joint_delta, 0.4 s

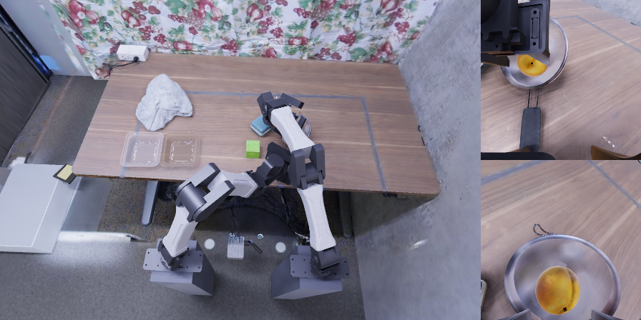R joints 20 146 137 -72 45 56, 500 -165 58, 34 -63 -70, -69 -67 27, 73. L joints -49 118 62 30 -9 -12, 361 -141 28, 70 -57 -43, -58 -80 12, 73. Camera -140 24 981, 49 1 -87, 4 -100 1

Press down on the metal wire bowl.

R478518518528478467500 L502502482523497499500
